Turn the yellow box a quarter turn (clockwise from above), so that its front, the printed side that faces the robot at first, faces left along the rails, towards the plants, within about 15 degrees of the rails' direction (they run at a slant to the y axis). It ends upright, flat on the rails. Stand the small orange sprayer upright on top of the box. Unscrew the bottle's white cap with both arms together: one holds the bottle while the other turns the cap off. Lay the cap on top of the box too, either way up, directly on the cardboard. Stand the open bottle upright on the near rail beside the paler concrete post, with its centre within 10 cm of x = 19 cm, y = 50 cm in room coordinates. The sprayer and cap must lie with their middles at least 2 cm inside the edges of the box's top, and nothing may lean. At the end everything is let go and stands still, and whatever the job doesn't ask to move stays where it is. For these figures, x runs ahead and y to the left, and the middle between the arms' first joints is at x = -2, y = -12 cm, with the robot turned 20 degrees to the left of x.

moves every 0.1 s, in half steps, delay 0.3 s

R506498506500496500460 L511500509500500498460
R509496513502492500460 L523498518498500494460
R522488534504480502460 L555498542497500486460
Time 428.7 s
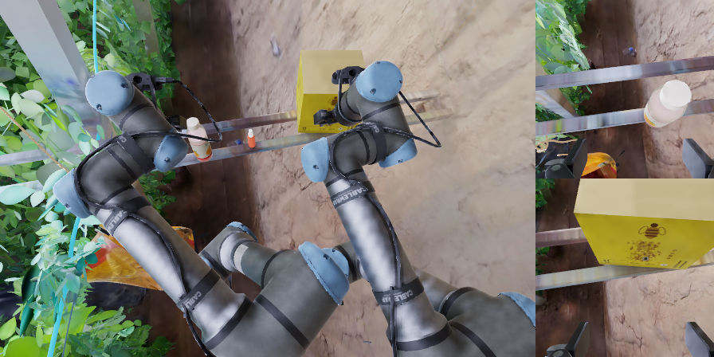C560 R549662388498588547600499507088 L425657378494587548600503508088

R531484546504472504460 L576496560493502481460
R547480568506462506460 L603496577494502475460
R553480574506456506460 L608494584492502473460
R560482582508452507467 L614496588492500471468
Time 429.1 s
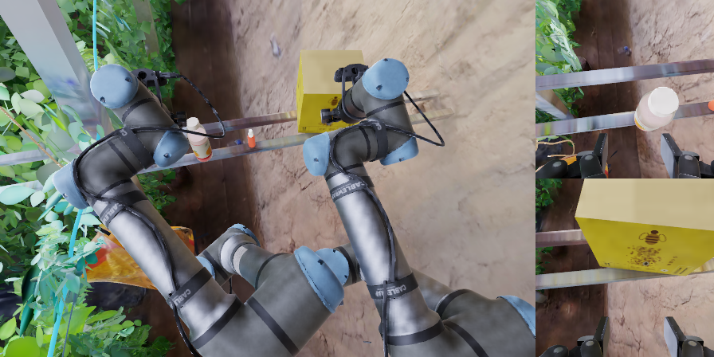C560 R552661393492588547599500517047 L433657384500588547600496508047

R558484582508450505483 L614498590492502471484
R560488584508450505493 L614500588492502471494
R558490582508450505500 L614500588494502472500
R560496582508450507500 L614500588492500471500
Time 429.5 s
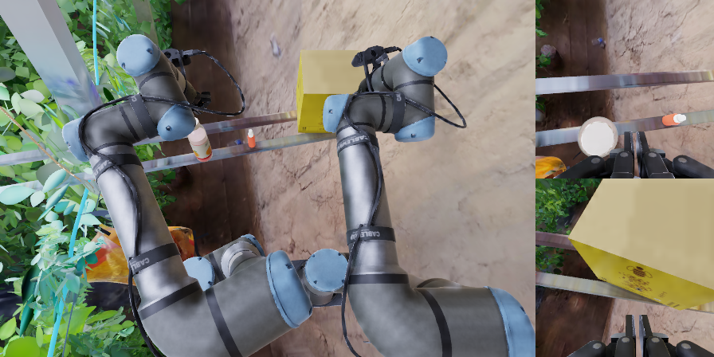C560 R562658407475585546590503544001 L453656399516589542598479507001

R560498582508450507500 L616500588492500471500
R560502582506450506500 L614500588492502471500
R560504582506450506500 L616502588494502472500
R560508582508452507500 L614504588494502472500
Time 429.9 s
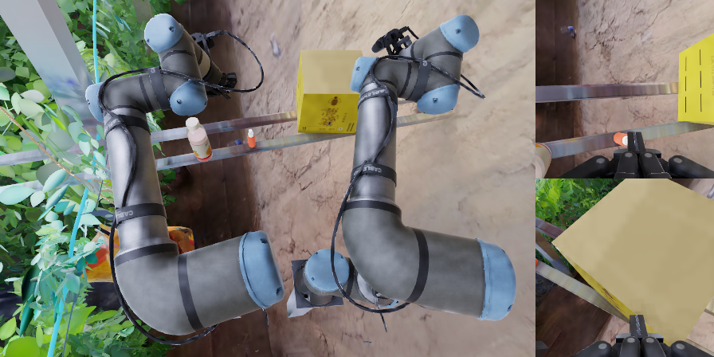C560 R572657422458582539571503570000 L473656415532587538592462508001

R562510583508452507500 L616506586492502471500
R555510572506458504500 L614506586492502471500
R548510564506462504500 L614506586492502471500
R531506542504474504500 L606504584492500473500
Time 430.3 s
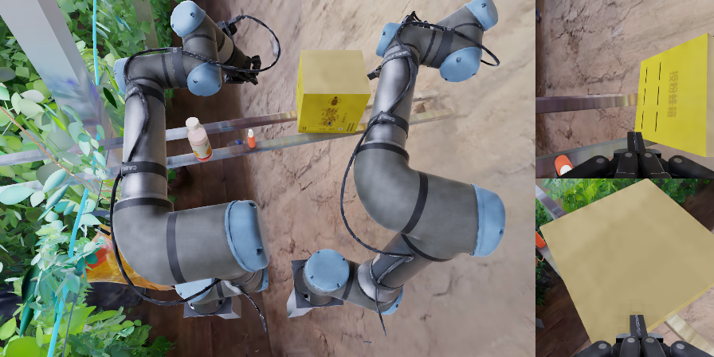C560 R583658437445579528547502588000 L494657431548581534584447509001

R522504530504482502500 L601504577494500475500
R509502513500492500500 L572504555495500484500
R506502506 L551504538497502488500
L521502518
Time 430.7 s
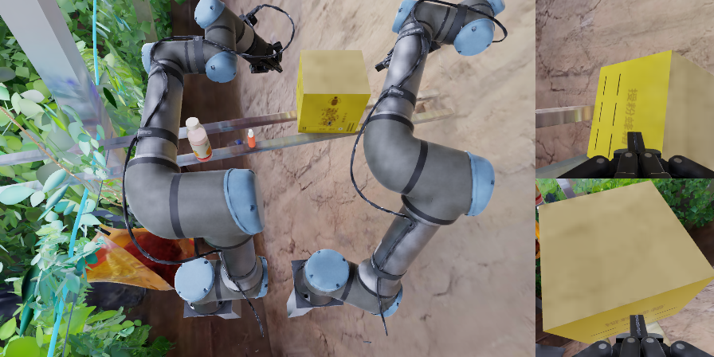C560 R589659446438577518529500596000 L513658445561574530574434512001

L511500509
hold
hold
hold
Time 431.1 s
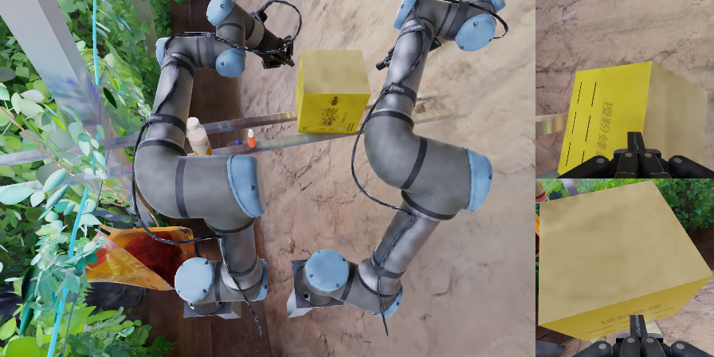C560 R590659446438577517528500596000 L520658450565571528571430512001

hold
R496514500 L506514498
R490526499 L512526497
R480548499 L523550494
R474558498 L527562494
R474558498 L524564496
R478548500 L518554499
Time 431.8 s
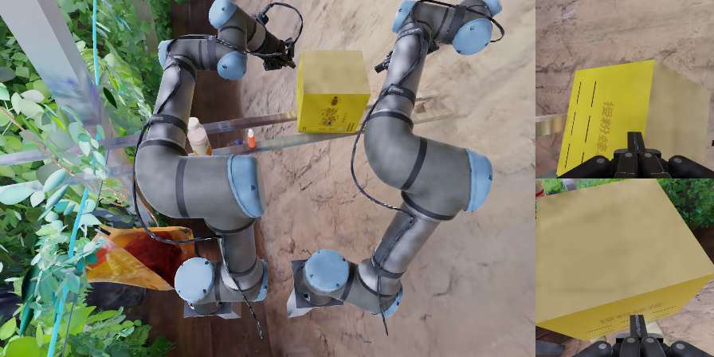C560 R588663446439577517528500596000 L522662450565571528571430512001

R484522501 L512530499
R488508499 L508514499
R492494499 L506500498
R492494499 L506500500
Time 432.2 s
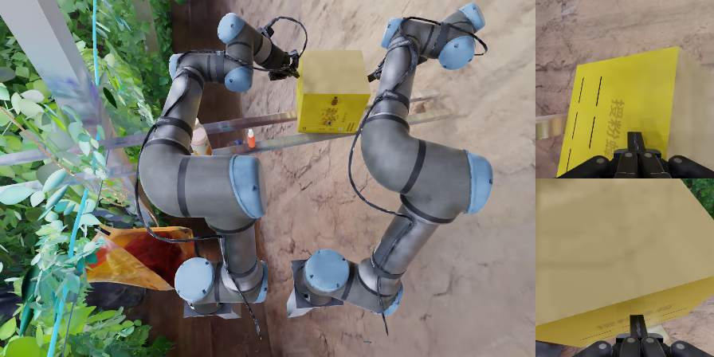C560 R585673446439577517528500596000 L525671449565571528571430512001

R492492499 L506496500
R490490499 L508494501
R492486499 L506490498
R492480499 L506484498
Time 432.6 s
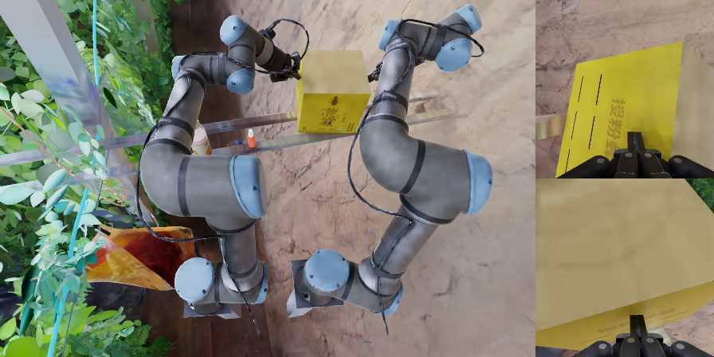C560 R584672446439577517528500596000 L526671449565571528571430512000

R492472497 L506476500
R490470495502502502500 L508470505
R491476489502504502500 L507474513500506500500
R489480483502506502500 L509484517500510500500
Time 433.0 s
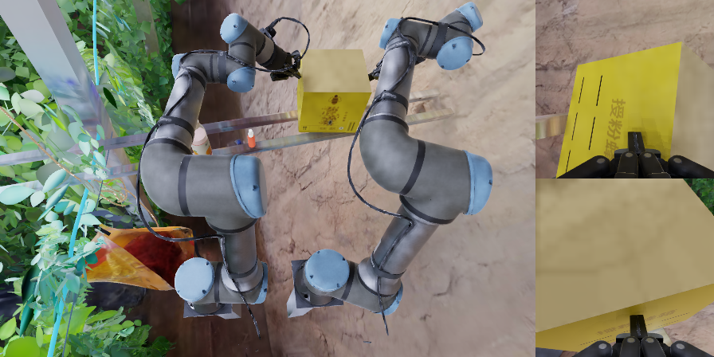C560 R584670446439577517528500596000 L526670450564571528571431513000

R488490473500508502500 L512492525500514498500
R484492465500510502500 L514494529500514498500
R479496456500512502500 L516496533500518498500
R475494452502512502500 L518494531500520498500
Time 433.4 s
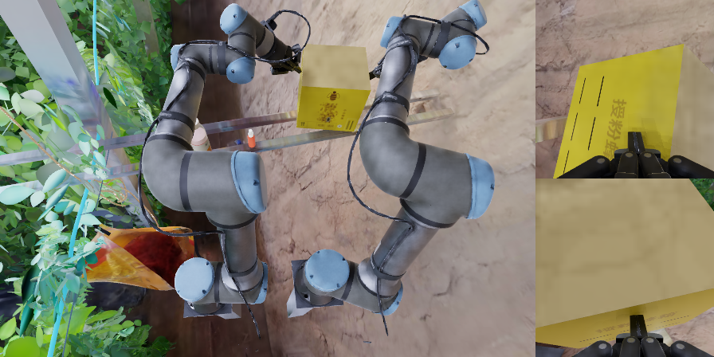C560 R583667444439577520531500595000 L527666453565572525572431510000

R472496448502512500500 L520496527500520498500
R470494446502512500500 L520496524500518498500
R462496445500512500500 L519498517500518498500
R458496443500514502500 L519498515500520498500
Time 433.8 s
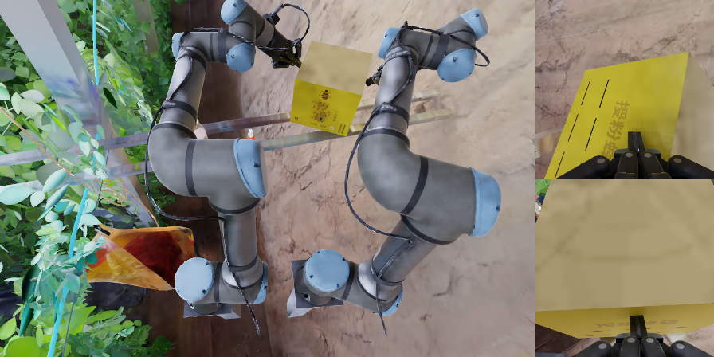C560 R580668435441577524538500592000 L528666459568571518572431502000

R448498442500514502500 L517498511500520498500
R444496444502512502500 L518496507500520500500
R436496445502512500500 L512498503500518500500
R432498447502512500500 L512498501500520500500
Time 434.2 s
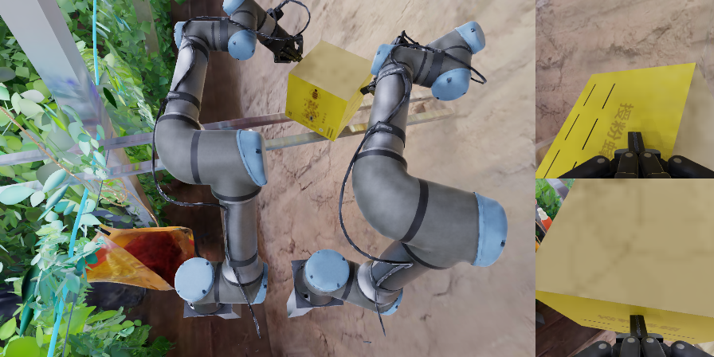C560 R574668425443577529546501589000 L531666463570571510572431494000

R421498448502512500500 L508500497500518498500
R415500452502512500500 L506500494500520498500
R413498460502512500500 L501500492500518498500
R414498468502512500500 L499502492500518500500
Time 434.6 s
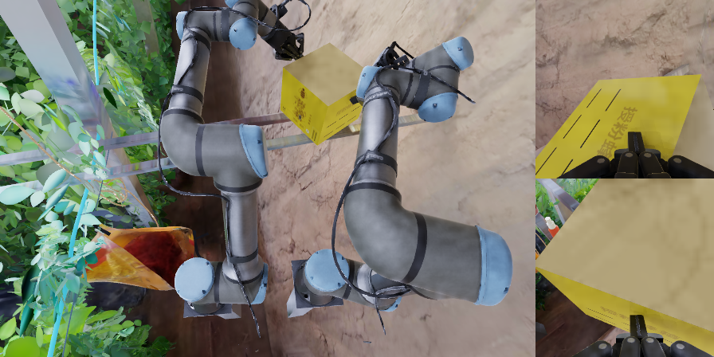C560 R563668415446577534553500585000 L532666464570571503571431485000

R427498479502508502500 L497502492498512500500
R437498483502506500500 L499502492498510500500
R456498493 L498502494498508500500
R468498496502504500500 L500502494498506500500
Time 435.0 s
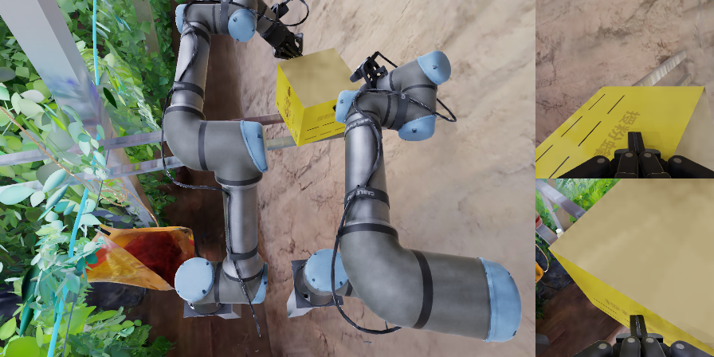C560 R549669408449577538560500580000 L531666463570571496569431478000

R486498501 L502502494
R492496501 L502500494
R498494504 L504500494
R498496504 L504500494
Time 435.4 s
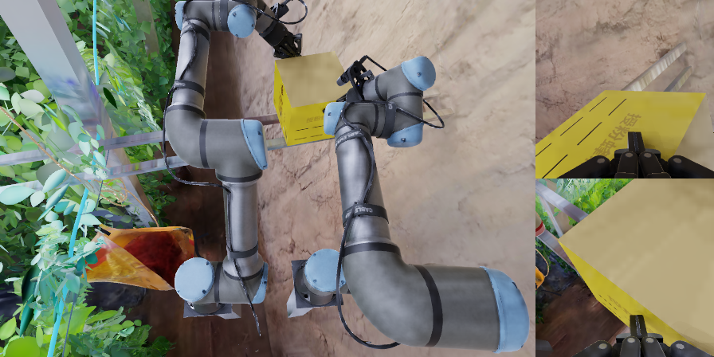C560 R543669406449577539562501579000 L530667463570571493568431476000

R498496504 L504500494
R498496504 L504500494
R498496504 L504500494
R498496504 L504500494
R498496504 L504500494
R498496504 L504500494
R498496504 L504500494
R498494504 L504500494
R498494504 L504500494
R498506502 L504510494
R498516502 L504522496
R498520502 L504524496
R498512500 L502512498
R500506496 L502502500
R500502494 L502498504
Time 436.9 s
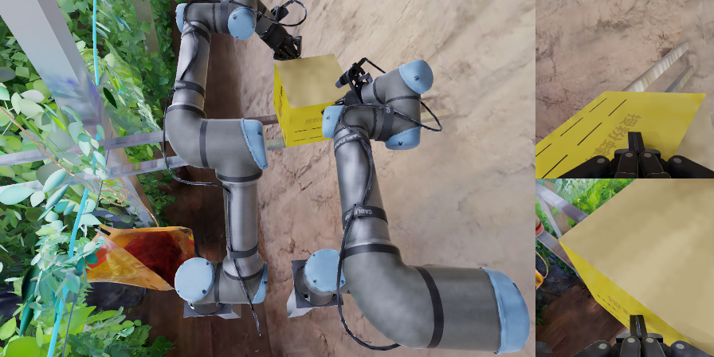C560 R543672406450577539562500579000 L530670464570571493568431477000

R495496486 L489486511
R489492479 L479474519
R474486468500496500500 L450456523506500498500
R465482463498494498500 L434448521510502499500
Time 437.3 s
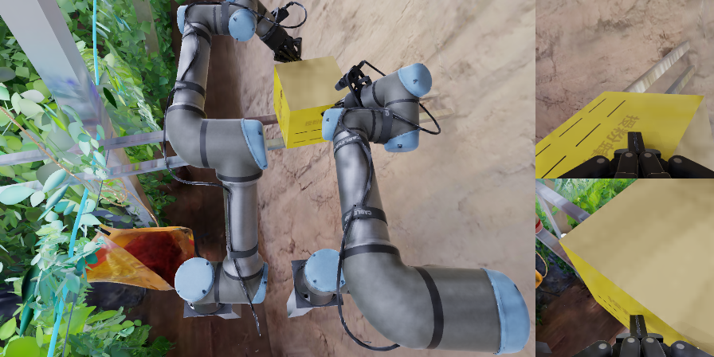C560 R543672406449577540562500579000 L530670464570571493568431476000

R438484464498486494500 L400448497524504500500
R422488468497482492500 L383448476534506502500
R406490475499476490500 L369460449542506503500
R404490475497474490500 L372458443544506501500
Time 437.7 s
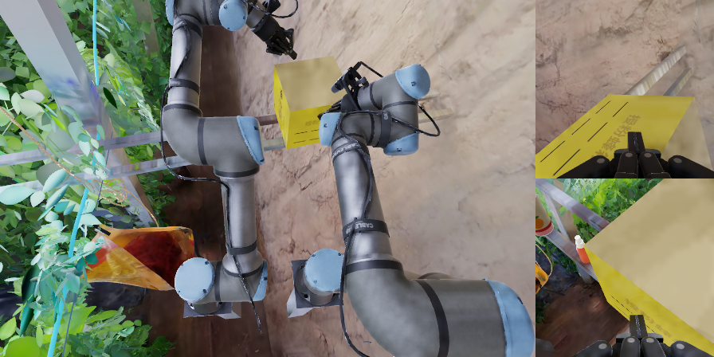C560 R537670400449578537559500581000 L520661467570571496567432471000

R401490477497474490500 L381472421546506501540
R401490477497474490500 L390478410546506501540
R401498485497472490500 L403490393546506501540
R401508489497468488500 L408496389544506501540
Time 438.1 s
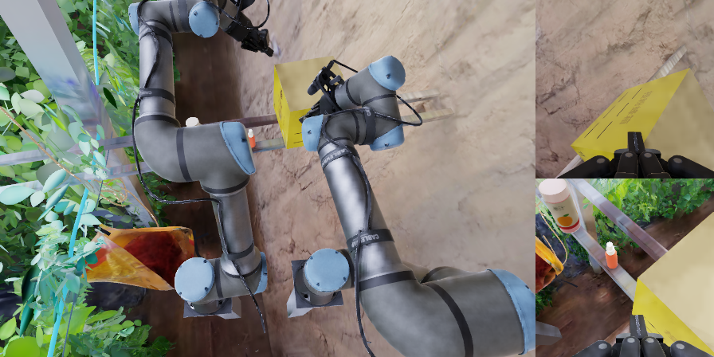C560 R520668396449582528545498589000 L496655457570570512566443452002

R406526503495466488540 L412500383544506501540
R411538512495464486540 L412500385542506501540
R428554529495464486540 L412500383542506501532
R439564538497466486540 L414500386542506501519
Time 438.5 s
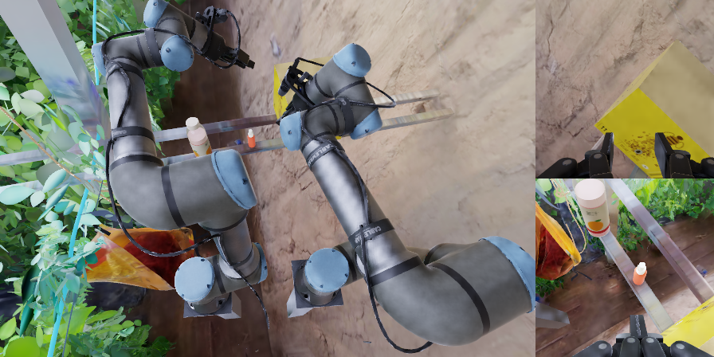C560 R502669394451586517528497596001 L480654438570565529565459436056

R459572547497470488534 L414500384544506501506
R468574550497472490521 L414500386544506501500
R481562545497478492508 L417502392542504501500
R485554537498482494500 L423502398538504503500
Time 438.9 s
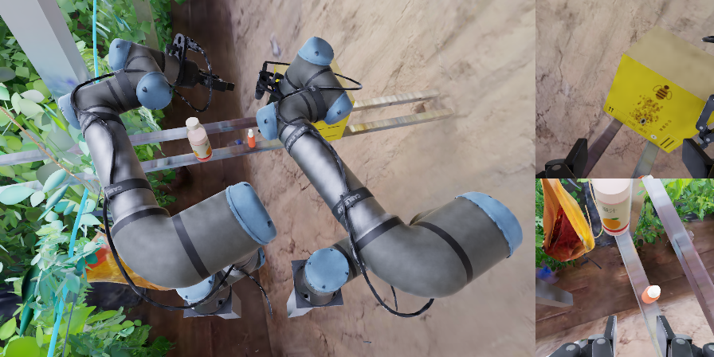C560 R491680400456590505507498600053 L464655417571556542562478425088

R490534525498488496500 L443502426528504502500
R495524518500492496500 L462500449518504501500
R499508508 L483502479508502501500
R500504502 L493500491
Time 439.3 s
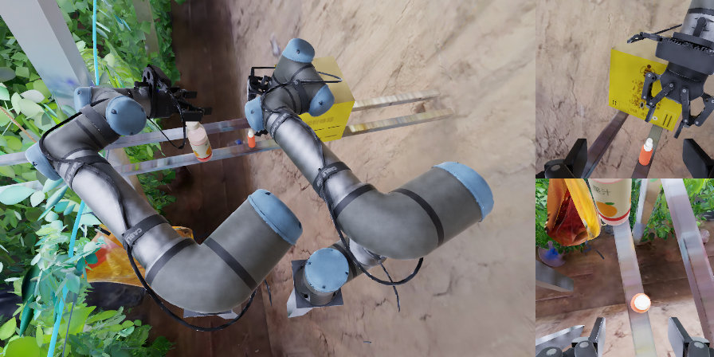C560 R487690407460592498494500600061 L450655399572546552560497420088

hold
hold
hold
hold
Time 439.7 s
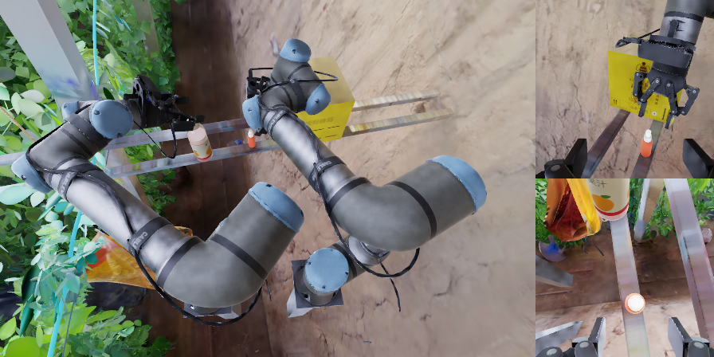C560 R487691408461592498493500600061 L448655396572544553559500419088

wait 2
R494516500500500500490
R488530499500500500490
R480550501498500500490
R476560500
R476560500
R478554498
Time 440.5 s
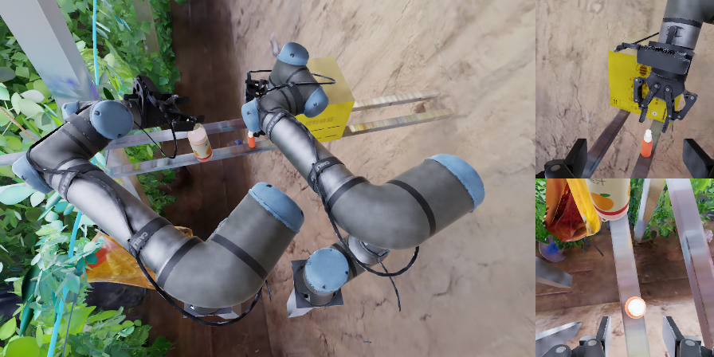C560 R486696408461592498493500600051 L448655396572544553559500419088

R486534501
R492524501
R498508502500500500460
R498506500500500500460
